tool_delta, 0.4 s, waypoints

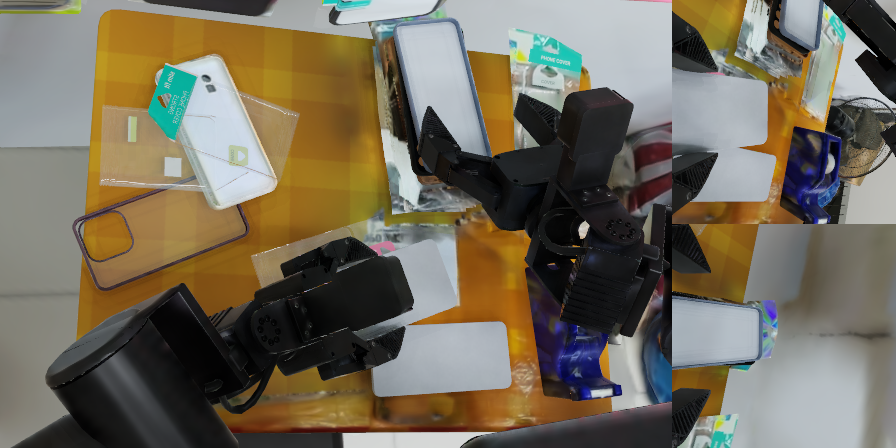R 352 770 301, -17 61 77, 98 0 22, 97. L 272 822 112, 71 65 27, 36 -1 -93, 73. Camera 903, 26 94 21, 96 -27 0

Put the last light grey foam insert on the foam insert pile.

R500500500500500500499 L516556539484500515489
